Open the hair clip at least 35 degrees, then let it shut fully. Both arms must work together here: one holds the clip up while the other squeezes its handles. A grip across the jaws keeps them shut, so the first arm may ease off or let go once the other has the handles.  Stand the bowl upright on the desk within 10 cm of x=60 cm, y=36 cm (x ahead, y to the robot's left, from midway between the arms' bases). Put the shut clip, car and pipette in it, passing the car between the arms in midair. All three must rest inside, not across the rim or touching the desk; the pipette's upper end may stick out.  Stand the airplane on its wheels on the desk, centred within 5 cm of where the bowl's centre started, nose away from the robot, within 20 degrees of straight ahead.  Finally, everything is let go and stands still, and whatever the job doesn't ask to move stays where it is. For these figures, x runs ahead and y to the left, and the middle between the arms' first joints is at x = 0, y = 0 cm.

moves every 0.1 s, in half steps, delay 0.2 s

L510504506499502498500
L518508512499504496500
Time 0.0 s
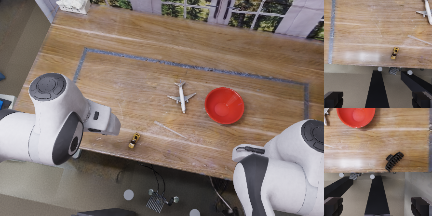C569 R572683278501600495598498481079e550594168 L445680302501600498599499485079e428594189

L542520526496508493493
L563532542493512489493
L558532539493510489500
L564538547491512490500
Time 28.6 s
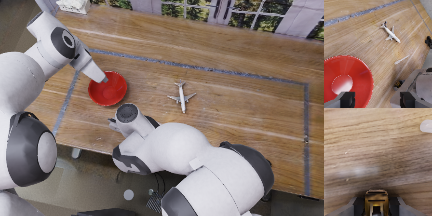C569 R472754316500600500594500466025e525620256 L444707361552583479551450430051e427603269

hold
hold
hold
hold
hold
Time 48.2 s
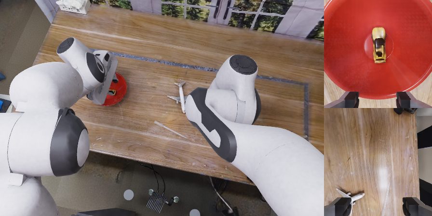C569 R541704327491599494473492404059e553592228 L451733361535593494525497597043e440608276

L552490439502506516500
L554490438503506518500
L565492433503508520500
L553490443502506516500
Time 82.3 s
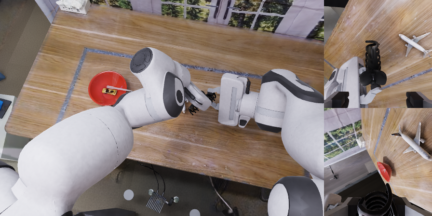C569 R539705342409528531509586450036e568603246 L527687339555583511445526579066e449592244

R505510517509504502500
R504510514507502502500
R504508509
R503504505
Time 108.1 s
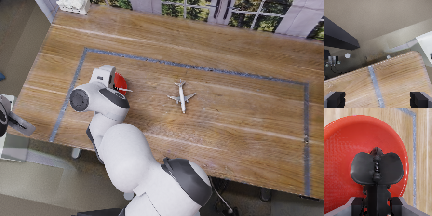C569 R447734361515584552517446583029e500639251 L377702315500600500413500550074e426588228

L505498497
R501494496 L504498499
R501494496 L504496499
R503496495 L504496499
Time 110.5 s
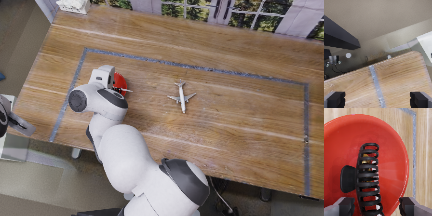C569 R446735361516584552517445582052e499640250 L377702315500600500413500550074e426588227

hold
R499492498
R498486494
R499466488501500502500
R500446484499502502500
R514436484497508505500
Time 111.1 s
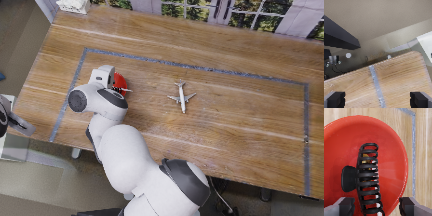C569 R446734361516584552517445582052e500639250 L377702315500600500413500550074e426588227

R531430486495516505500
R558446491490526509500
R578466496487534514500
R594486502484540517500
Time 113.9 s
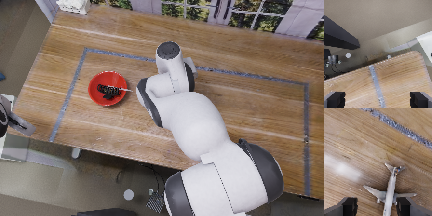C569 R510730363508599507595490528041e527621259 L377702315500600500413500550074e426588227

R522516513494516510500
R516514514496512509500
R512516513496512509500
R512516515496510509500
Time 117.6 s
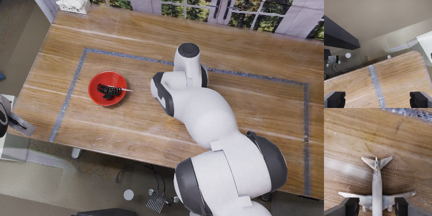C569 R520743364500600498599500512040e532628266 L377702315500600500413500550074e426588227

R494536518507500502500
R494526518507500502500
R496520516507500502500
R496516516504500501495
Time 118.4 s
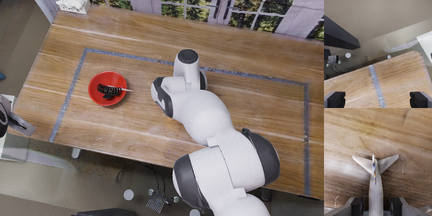C569 R520750364500600498599500511032e532633269 L377702315500600500413500550074e426588227

R497508511
R498508509
R499504504502500501495
R499502502502500499495
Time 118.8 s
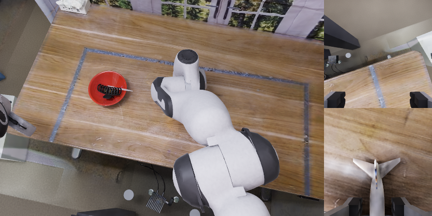C569 R519751365500600499599500512034e532633269 L377702315500600500413500550074e426588227

hold
hold
hold
hold
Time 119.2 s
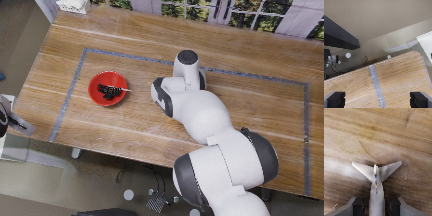C569 R519752366500600500599500511027e532634269 L377702315500600500413500550074e426588227

hold
R501498498500500500495
R501498498500500500495
R499498498500500500493
R501498498500500500493
R501498498500500500493
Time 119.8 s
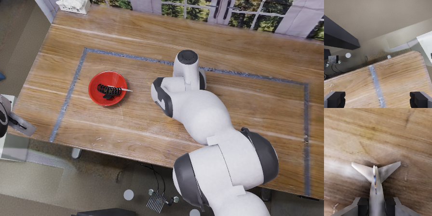C569 R519752366500600500599500512019e532634269 L377702315500600500413500550074e426588227

R501498498500500500494
R501498498500500500495
R501498498500500500495
R501498498500500500506
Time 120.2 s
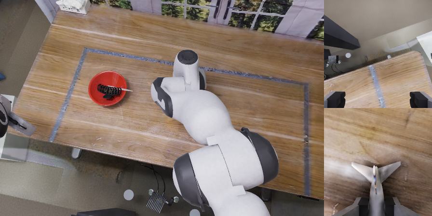C569 R519752366500600500599500512016e532634269 L377702315500600500413500550074e426588227

hold
hold
hold
R501496498
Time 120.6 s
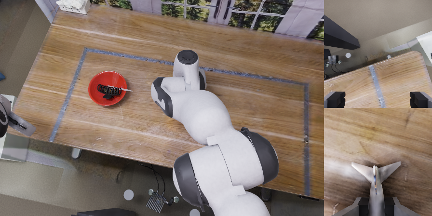C569 R519752366500600500599500512016e532634269 L377702315500600500413500550074e426588227

R501494498
R501486498
R501478498
R501458496
R501442496
R502426493
R503414489
R507416486
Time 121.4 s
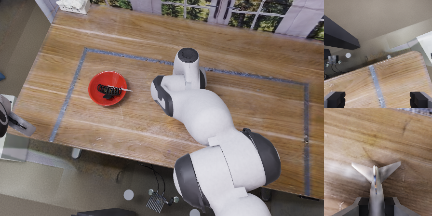C569 R519749367499600501599501511016e532633269 L377702315500600500413500550074e426588227

R506422484495500497500
R508448481495500495500
R506470482495502495500
R506488482495502495500
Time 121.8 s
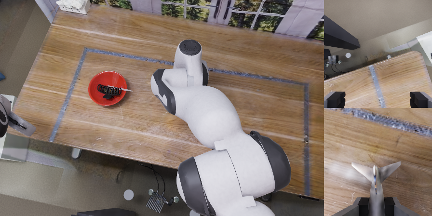C569 R519737368498600503599502512016e534626265 L377702315500600500413500550074e426588227

R504496484495502495500
R505498486495502495500
R503496489495502495500
R502494491495502495500
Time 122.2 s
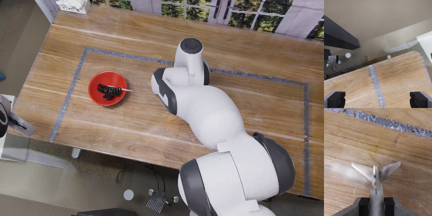C569 R519735367498600502599502512016e534624264 L377702315500600500413500550074e426588227

R500492494
R499494498
hold
hold
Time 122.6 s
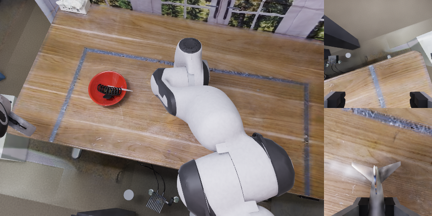C569 R519734365500600500599500512016e534624264 L377702315500600500413500550074e426588227

hold
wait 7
R499502502501454502500
R499502502501408502500
R499502502501372502500
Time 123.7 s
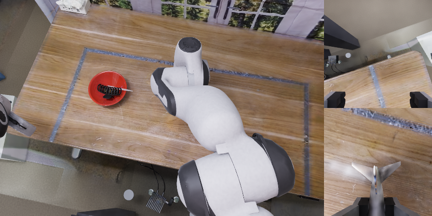C569 R519734365500600500599500513016e534623264 L377702315500600500413500550074e426588227

R501498504501356504500
R502494508502348506500
R500492508502344506500
R500490508502342508500
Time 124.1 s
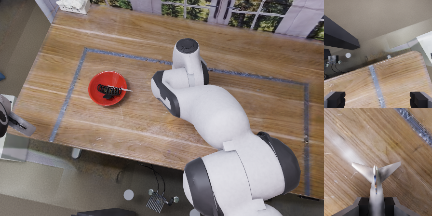C569 R519735365502600498575499566016e537624265 L377702315500600500413500550074e426588227

R498490509502342508500
R496492507502342508500
R496492507502342506500
R503494503502384506500
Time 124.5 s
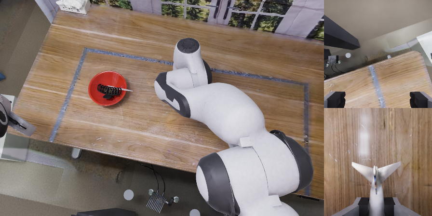C569 R520735365502600498517501599016e543623266 L377702315500600500413500550074e426588227

R508498498502424506500
R525504485500448506500
R539508473499454504500
R556510461502450506500
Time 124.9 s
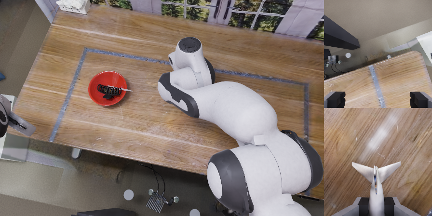C569 R521734365502600499454502589016e549623267 L377702315500600500413500550074e426588227

R568506453503446505500
R577502445503442505500
R579500440503442505500
R579498438503440505500
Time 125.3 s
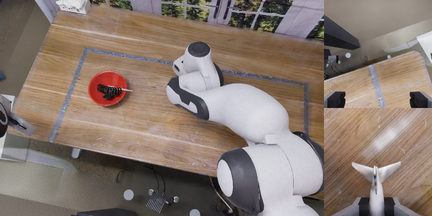C569 R530737362502600498435503576016e554622266 L377702315500600500413500550074e426588227

R577498439504440507500
R575498437506440507500
R575498439506440507500
R573502440505440505500
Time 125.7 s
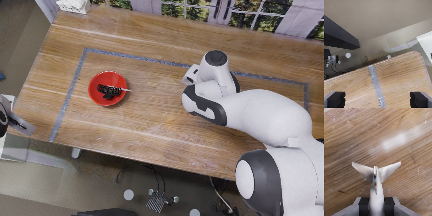C569 R543739354502600497417503556016e561618263 L377702315500600500413500550074e426588227

R569506441505442505500
R559516448505452505500
R545524457505462505500
R527520468505472505500
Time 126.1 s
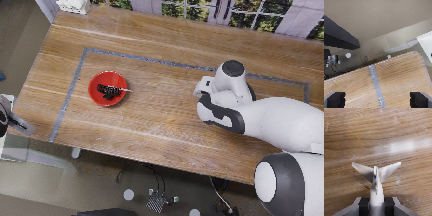C569 R555741347502600498406503533016e568615260 L377702315500600500413500550074e426588227

R511524479505480505500
R503526489505486505500
R500528494505490505500
R499528498505492505500
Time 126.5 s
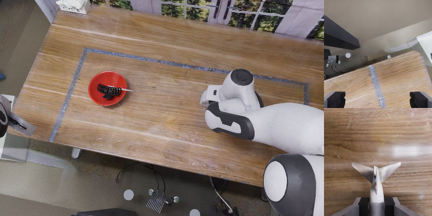C569 R561745342502600497403503522016e572615259 L377702315500600500413500550074e426588227

R500528500505492505500
R501528502505492505500
R499526502505494505500
R497524505505494505500
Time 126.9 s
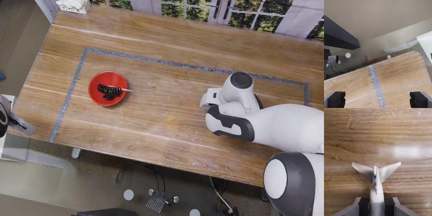C569 R562747341502600497402503521016e573616260 L377702315500600500413500550074e426588227

R497522505505494505500
R496522507505494505500
R496518507505494505500
R496514509505494505500
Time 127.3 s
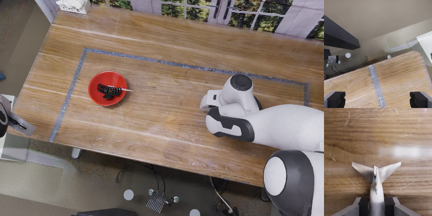C569 R562750340502600497402502520016e573617261 L377702315500600500413500550074e426588227

R497512511505494505500
R497510511505494505500
R497510511505494505500
R497510511505494505500
R498508509505496503500
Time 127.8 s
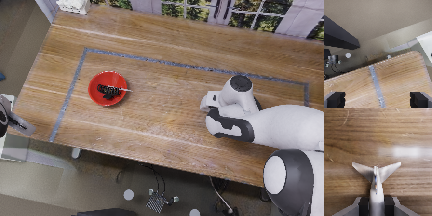C569 R562751340502600497402502520016e573618261 L377702315500600500413500550074e426588227

R500506506
R499506504
R501506502
R500504500
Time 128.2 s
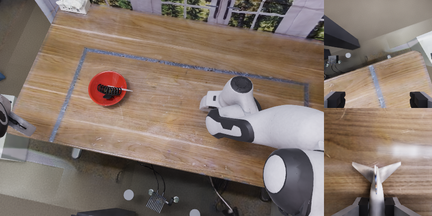C569 R562752341500600500402500518016e574618261 L377702315500600500413500550074e426588227

R500504500
R499504498
R499504498
R499504498
R499504498
R499504498
R499504498
R499504498500500500527
R499504498500500500527
R500502500500500500519
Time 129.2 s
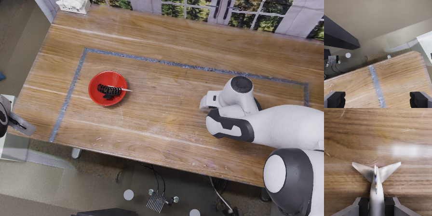C569 R562752341500600500402500518020e574619262 L377702315500600500413500550074e426588227

R501492504
R502488506
R502488506
R499488504
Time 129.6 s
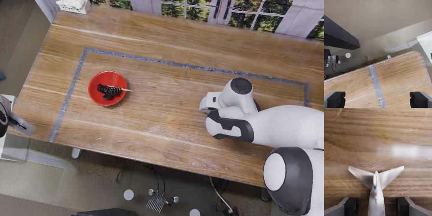C569 R562754341500600499402500518042e574620262 L377702315500600500413500550074e426588227

R499490502
R498484499
R497476497
R497452497
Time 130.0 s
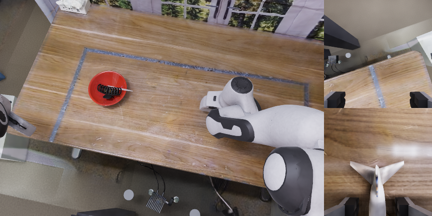C569 R562753342500600500402500518041e574619262 L377702315500600500413500550074e426588227

R498428494
R502398491
R504378484
R502376477
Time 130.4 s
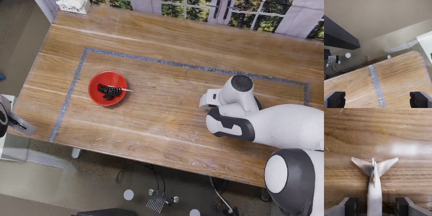C569 R561749344500600502402499518041e574617261 L377702315500600500413500550074e426588227

R503384470
R499420465494500500500
R499454463494500502500
R497480464492500502500
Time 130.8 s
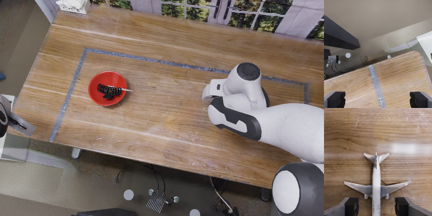C569 R562733346500600503402500518041e573610254 L377702315500600500413500550074e426588227

R497494466492500502500
R498496469492502502500
R497494474494502502500
R498492478
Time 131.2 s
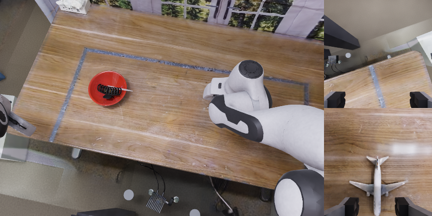C569 R562730345501600503402500517041e573607251 L377702315500600500413500550074e426588227

R498490484
R499492490
R499494496
hold
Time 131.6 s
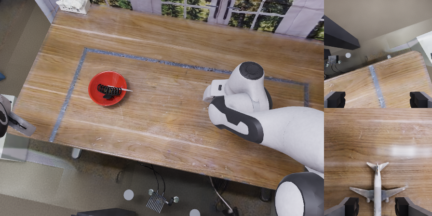C569 R562730341500600500402500518041e572606250 L377702315500600500413500550074e426588227

hold
R501504504
R501504504
R501504504
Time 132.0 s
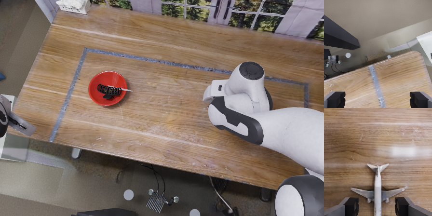C569 R562729341500600500402500518041e572606249 L377702315500600500413500550074e426588227

R501504504
R501504504
R499504504
R499504504
R499504504
R499504504
R499504504
R499504504
R499502504
R499502504
R500500506
R502500506
R501500504
hold
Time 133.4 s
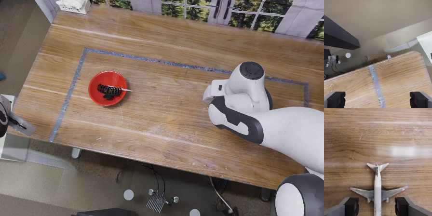C569 R562729341500600500402500518041e572606249 L377702315500600500413500550074e426588227

done
